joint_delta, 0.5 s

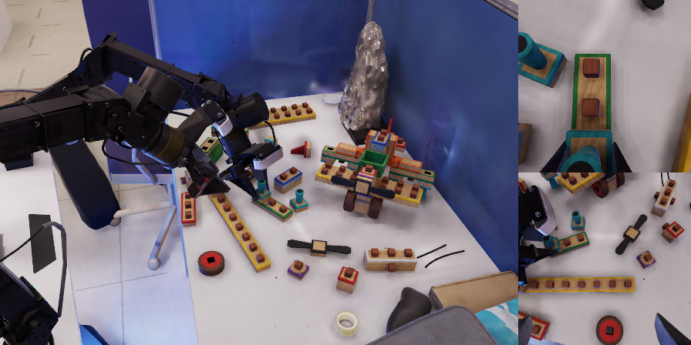R joints 24 75 65 -37 17 16, 351 -188 212, 68 3 -73, 5 -100 1, 88. L joints -30 147 128 -37 17 30, 489 -74 31, 24 -56 -79, -92 -40 0, 31. Camera 161 -819 740, 31 71 -63, 92 -40 0

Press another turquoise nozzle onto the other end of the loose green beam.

L501503508491501500514
